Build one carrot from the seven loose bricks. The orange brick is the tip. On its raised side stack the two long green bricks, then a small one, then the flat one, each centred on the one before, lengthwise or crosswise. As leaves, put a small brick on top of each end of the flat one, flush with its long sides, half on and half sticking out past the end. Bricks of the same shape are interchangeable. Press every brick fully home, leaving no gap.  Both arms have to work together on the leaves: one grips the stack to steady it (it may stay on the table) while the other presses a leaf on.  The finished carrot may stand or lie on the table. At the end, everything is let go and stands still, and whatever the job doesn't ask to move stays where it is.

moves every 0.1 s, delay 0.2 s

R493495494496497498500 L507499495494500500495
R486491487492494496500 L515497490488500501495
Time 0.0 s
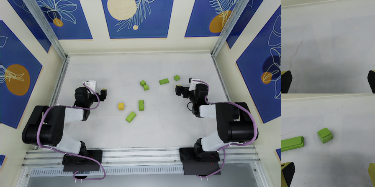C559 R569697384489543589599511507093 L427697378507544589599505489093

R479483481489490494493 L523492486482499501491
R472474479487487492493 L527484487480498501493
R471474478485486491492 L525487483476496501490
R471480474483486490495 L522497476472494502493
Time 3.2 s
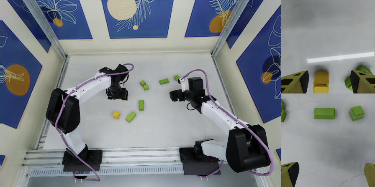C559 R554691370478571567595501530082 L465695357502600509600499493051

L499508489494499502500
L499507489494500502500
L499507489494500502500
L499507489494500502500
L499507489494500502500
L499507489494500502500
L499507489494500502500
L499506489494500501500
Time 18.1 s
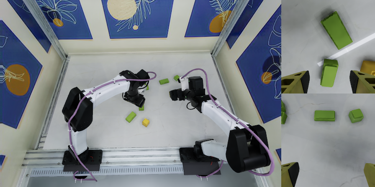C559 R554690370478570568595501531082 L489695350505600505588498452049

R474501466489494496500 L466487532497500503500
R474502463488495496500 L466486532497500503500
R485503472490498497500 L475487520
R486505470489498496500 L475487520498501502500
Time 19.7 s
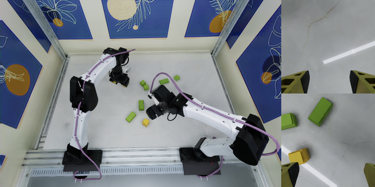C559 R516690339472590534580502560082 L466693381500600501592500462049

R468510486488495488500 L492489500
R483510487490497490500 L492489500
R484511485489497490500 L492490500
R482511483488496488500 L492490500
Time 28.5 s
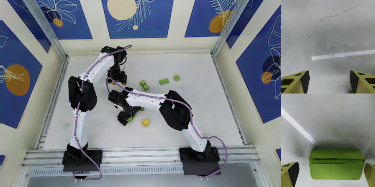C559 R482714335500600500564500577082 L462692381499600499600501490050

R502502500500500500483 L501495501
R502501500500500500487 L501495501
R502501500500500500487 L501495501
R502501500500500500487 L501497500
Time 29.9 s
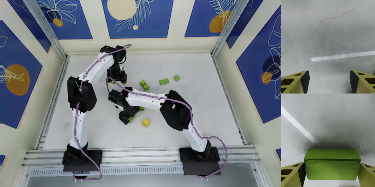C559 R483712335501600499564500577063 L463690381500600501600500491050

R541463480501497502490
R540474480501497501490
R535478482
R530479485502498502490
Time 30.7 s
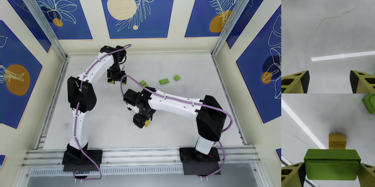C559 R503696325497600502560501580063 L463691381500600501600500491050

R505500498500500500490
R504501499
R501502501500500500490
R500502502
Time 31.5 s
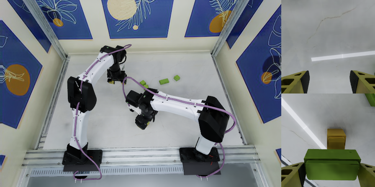C559 R505698324498600501559500581063 L463691381500600501600500491050

hold
hold
hold
hold
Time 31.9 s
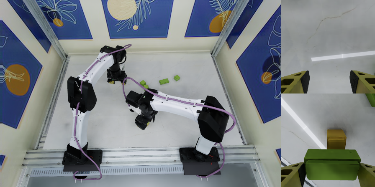C559 R505698324498600501559500581063 L463691381500600501600500491050

R500503502
R500506504
R500508505
R499509505
R498509505
R498508505500499500490
R498507505
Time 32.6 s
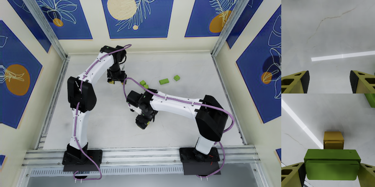C559 R505701325498600501559500580063 L463691381500600501600500491050

R498504503
R499502502
hold
hold
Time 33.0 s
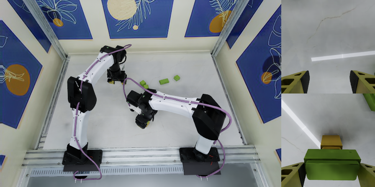C559 R505703327498600501559500581063 L463691381500600501600500491050

hold
R501505499499500499490
R501509499498500497490
R503514498497500495490
R503516498497500494490
R503513497497500495490
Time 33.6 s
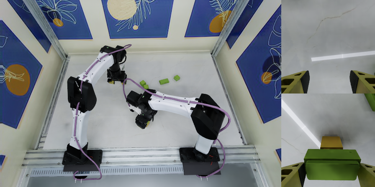C559 R505704327499600500559500581063 L463691381500600501600500491050

R506516496496500494490
R508518494496500494490
R510520493496500493490
R511521493495500492490
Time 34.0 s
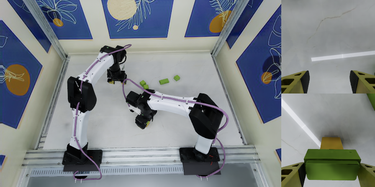C559 R505705327500600499559500581063 L463691381500600501600500491050

R513522491495500492490
R515524490494500491490
R517525489494500490490
R517525489494500490490
R517525489494500490490
R517525489494500490490
R517525489494500490490
R517525489494500490490
R517525489494500490490
R517525489494500491490
R517525489494500491490
R516524489494500491490
R508512495497500495490
R500500500500500500490
R502501499
R502501499499500499519
R502501499499500499519
R502501499500500499514
R501501499
R501500499
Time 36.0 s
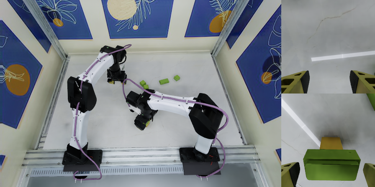C559 R505705327500600499559500581080 L463691381500600501600500491050

hold
R499492500501500502500
R498484500503500505500
R496474501505500508500
R495465502507500511500
R503461513506501510500
R512463522504501507500
R522473531502501503492
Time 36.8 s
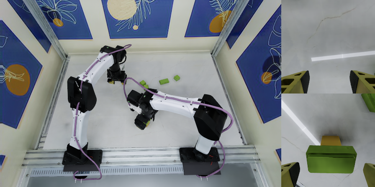C559 R505701327496600502559501581080 L463691381500600501600500491050

R525477534502500502492
R524479533501499502495
R524480532501498502493
R523481532501497502494
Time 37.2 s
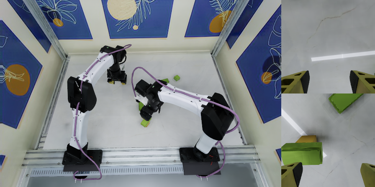C559 R513697338494600504563500578073 L463691381500600501600500491050

R523484532500497501500
R523487531500497500494
R523489532499497500494
R523490531
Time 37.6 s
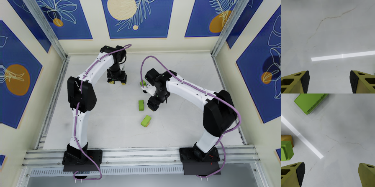C559 R522694350493600506564499577066 L463691381500600501600500491050

R523489532499498501494 L509501493501499500500
R523489531499498501494 L518503486501497500500
R523489531 L525502483502496499500
R523490531498498500494 L537494482506495497500
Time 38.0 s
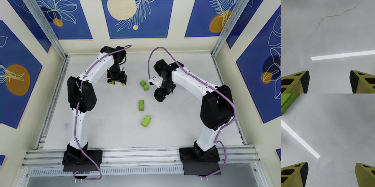C559 R531693362494600506565499576058 L462693380499600498600501491050

R523490531498498500494 L542487483509494495500
R523490530 L543484482511492494500
R515491517498498500500 L531482491510493494500
R511495512498498501500 L531485491509492494500
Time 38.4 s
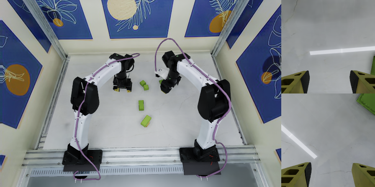C559 R539692375495600507566499575051 L471698371497600495600503493050

R509498509497498501500 L534488490509492494500
R510501515 L539490483508491494500
R508499511 L533487488507494494500
R503496505 L533487488507493494500
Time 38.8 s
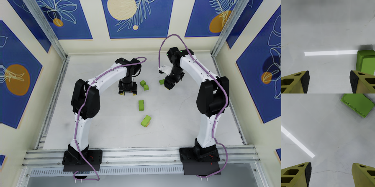C559 R544692380495600506566499575051 L480698365498600498600502499050

R497493499 L531489490507492494500
R495492499 L531491488506492494500
R495493498 L531491487506494494500
R495493498 L523489493506495494500
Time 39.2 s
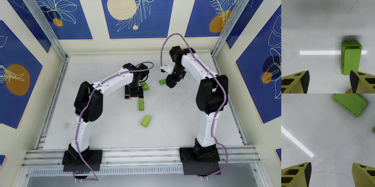C559 R547694383495600505566500575051 L488700359499600499600501503050

R495493498 L515494499505495495500
R495493498 L511496503504496496500
R495493498 L511498503504497496500
R496494499 L511500503503498497500
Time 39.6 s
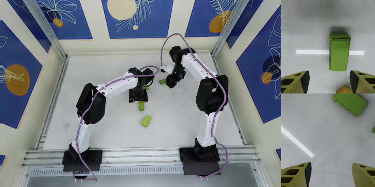C559 R547694383495600505566500575051 L493702355499600500600501506050

R497496499 L510502501503499497500
R498498499 L510504500502500498500
L510506500
L510507500
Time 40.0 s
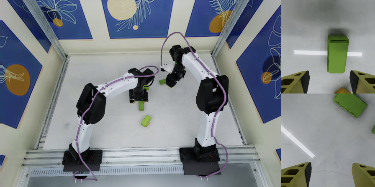C559 R547692383494600505566501575051 L494703355500600501600500508050

L509507500
L508507500
L508504501
L508503501
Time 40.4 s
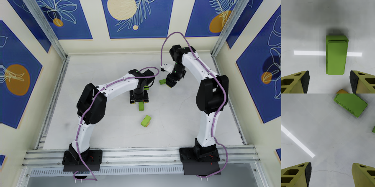C559 R547692383494600504566501575051 L494704355500600501600500508050

L508503501
L508503501
L508503501
L508503501
L508503501
L507503501
L505501501
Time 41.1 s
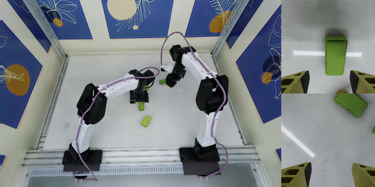C559 R546692383494600504566501575051 L495704355501600501600499508050

L503500502
L501499502
L501499502
hold
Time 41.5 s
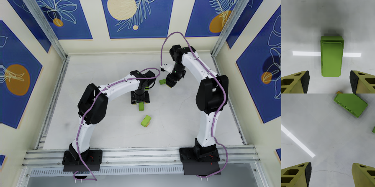C559 R546692383494600504566501575051 L496705355501600502600499508050

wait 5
L502506501500501501500
L503511501499502501500
L503514502499503502500
L503510502499503501500
L504506502
L504503503
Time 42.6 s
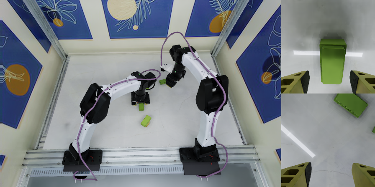C559 R546692383494600504566501575051 L496709355499600500600501508050

L504504503501503499500
L503507501
L502510500499503501500
L501508499
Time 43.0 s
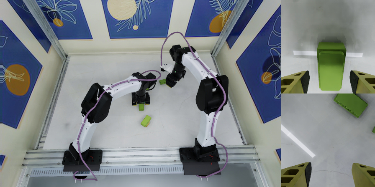C559 R546692383494600504566501575051 L497711356500600500600500508050

L500506499
hold
hold
hold
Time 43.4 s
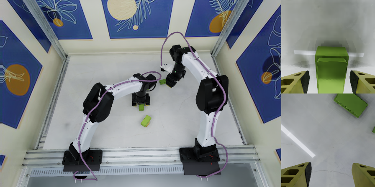C559 R546692383494600504566501575051 L497713355498600499600502508050

hold
hold
hold
hold
hold
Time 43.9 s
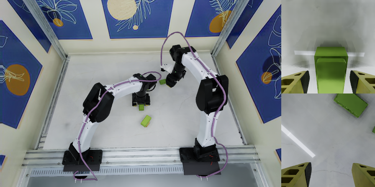C559 R546692383494600504566501575051 L497714356498600499600502506050

hold
L501499500500500500468
L501499500500499500468
L500499500500499500483
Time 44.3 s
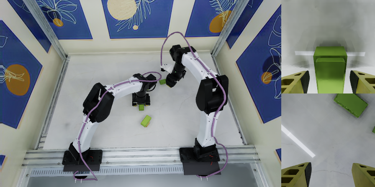C559 R546692383494600504566501575051 L497713355498600499600502505042

L500499500500499500488
L500499500500499500488
L500499500500499500488
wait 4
L500482500
L500465500501499499490
L499451498501506499490
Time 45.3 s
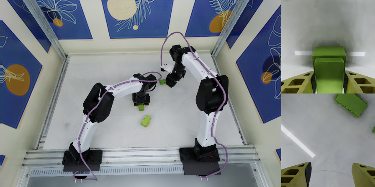C559 R546692383494600504566501575051 L497713356499600499600501505031

L496444493501512500490
L495443480501519500490
L495442470501524500490
L495450459502527499490
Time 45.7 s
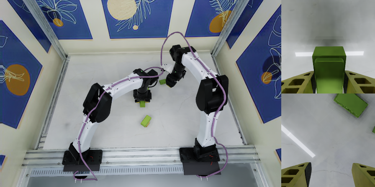C559 R546692383494600504566501575051 L499704357500600500600500500031

L497460454502527499490
L494474464502520500490
L492482464501520501490
L492485463501521501490
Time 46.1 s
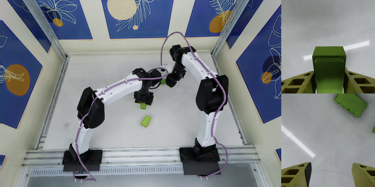C559 R546692383494600504566501575051 L502691346503600502597498476031

L492486470501517500490
L496484470502517498490
L496485473502516498490
L496488473502516499490
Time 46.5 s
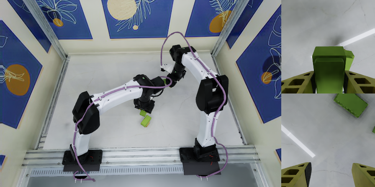C559 R546692383494600504566501575051 L503689336502600501591499458031

L497489479502513498490
L498495487501508499490
L497500494501505499490
L498503497501503499490
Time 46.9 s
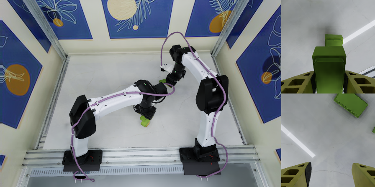C559 R546692383494600504566501575051 L504688328501600501584499446031

L499505497
L500506497501503500490
L500507498
L500509498500503501490
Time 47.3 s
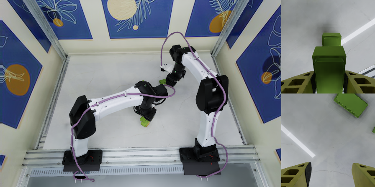C559 R546692383494600504566501575051 L504689327501600501583499444031

L499511498
L498511499
L497510499
L496509499
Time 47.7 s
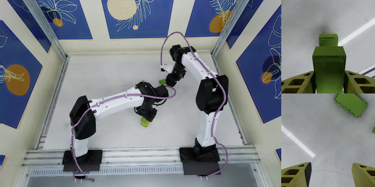C559 R546692383494600504566501575051 L505690326502600501582499443031

L496508499
L496508499
L496508499
L496508499
L496508499
L496507499
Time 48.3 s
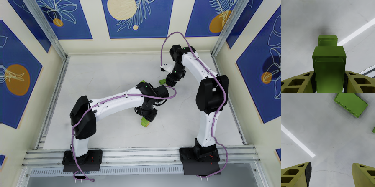C559 R546692383494600504566501575051 L505690326502600501582499443031

L498504500
hold
hold
hold
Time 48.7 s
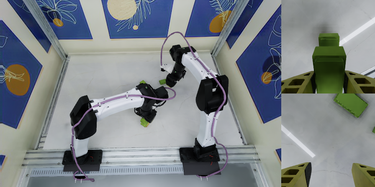C559 R546692383494600504566501575051 L504692326501600501581500442031

hold
L499505501
L500508501500499501490
L500510501
L501510501
L501510501
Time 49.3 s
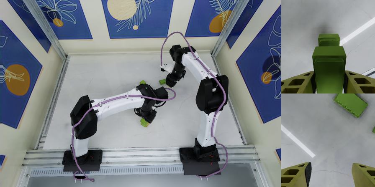C559 R546692383494600504566501575051 L504693326501600500581500441031

L501509501500499501490
L501507502
L501505501
hold
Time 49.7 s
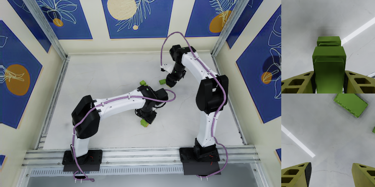C559 R546692383494600504566501575051 L505696326500600500581500441031

hold
hold
hold
hold
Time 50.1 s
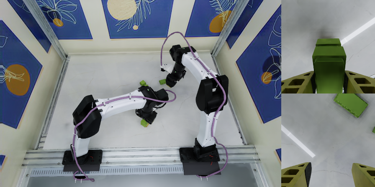C559 R546692383494600504566501575051 L505697326499600500581500441031

L499500500500500500490
L499504500499500501490
L499509500499500502490
L497517499497500505490
L496523498496500507490
L496522498496500506490
L491524496495500508490
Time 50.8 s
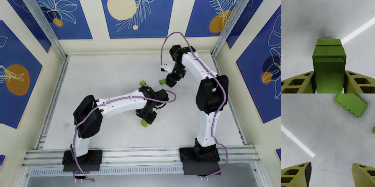C559 R546692383494600504566501575051 L505699326498600499581501441031

L500500500500500500490
L500500500
L500500500
L500499500
L500498500
L500497500
L499496500
L499495500
L499495500
R486502505502502501500 L499494500500500500520
R472503510504503503500 L500494499500500500520
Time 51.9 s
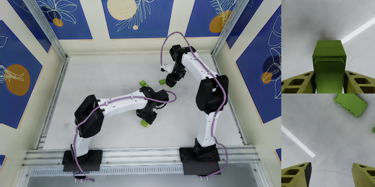C559 R546692383494600504566501575051 L505699326498600499581501441031

R473503510504503503500 L499494499500500500514
R467503515506505504500 L499494500
R465502519507507505500 L499494500
R462501522508508506500 L499493500
